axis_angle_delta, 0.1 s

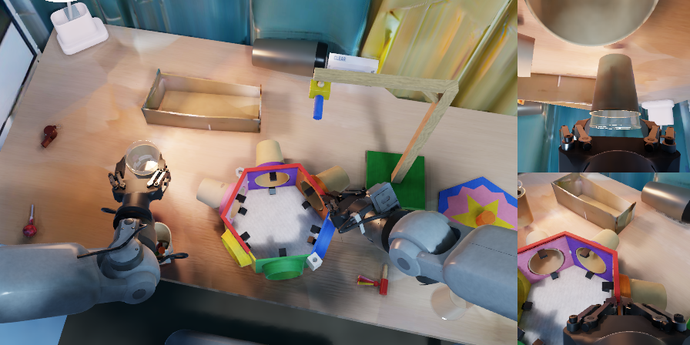R 528 -73 103, 46 48 -75, 72 -69 0, 8. L 536 304 128, 89 23 -40, -25 97 0, 72. Camera 120 -13 1089, 40 7 -91, 18 -98 0

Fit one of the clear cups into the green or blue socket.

right position: 0.0 0.0 0.0; rotation: -0.78 0.61 0.14 0.1; gripper: 0.0
left position: 0.1 -0.1 0.2; rotation: -0.47 0.85 -0.22 0.1; gripper: 3.1
